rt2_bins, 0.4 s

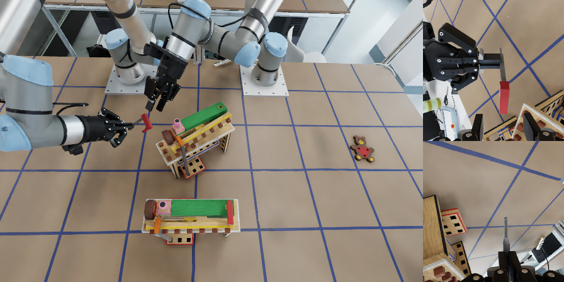R 483 -229 232, -54 47 -70, -83 -44 35, 7. L 457 -129 305, 55 -45 -71, -55 45 -71, 47. Camera 869 24 809, -50 5 -87, 2 100 4

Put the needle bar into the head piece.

0 128 128 128 128 128 128 255 128 126 125 128 128 128 120
